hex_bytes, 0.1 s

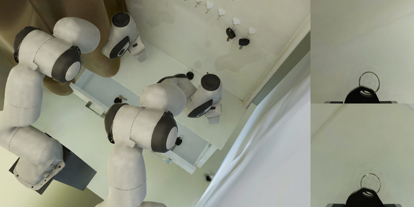R 238 1583 474, 14 99 1, 9 0 -100, 34. L -96 1584 741, 12 99 7, 52 -1 -85, 32. Camera 1781, 0 96 29, 100 0 0

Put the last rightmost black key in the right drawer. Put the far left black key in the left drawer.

7DD8187F58097FE7B2EFF80383E7F3800800800F2B
